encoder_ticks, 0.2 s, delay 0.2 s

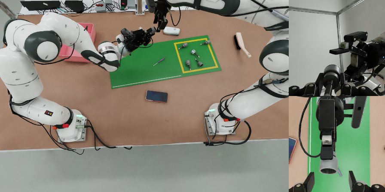R joints 29 8 14 -95 8 107 -59, 439 -76 390, -4 18 -98, 98 17 -1, 60. L joints -23 30 -18 -125 -139 84 78, 425 -46 365, 14 -83 54, -8 54 84, 32. Camera -174 26 1018, 31 -2 -95, -4 -100 1
2373,2135,2205,968,2136,3267,1373,60,1781,2388,1839,631,463,3000,2935,32

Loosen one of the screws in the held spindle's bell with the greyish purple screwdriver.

2321,2029,2173,751,2415,3435,1151,60,1781,2388,1839,630,464,3000,2935,0
